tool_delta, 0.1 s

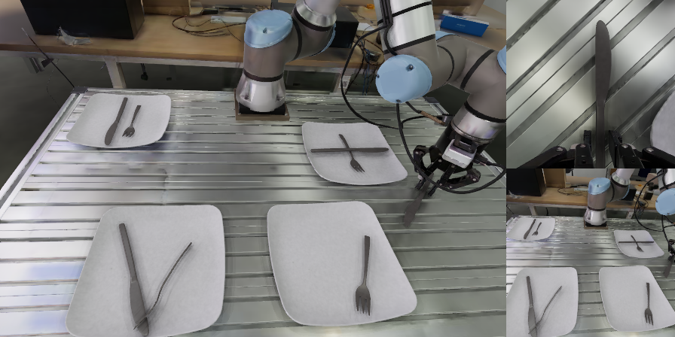R 446 468 433, 0 100 0, -77 0 64, 23. Camera 483, 5 71 70, 100 -7 0

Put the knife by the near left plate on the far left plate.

R500501501500500500497
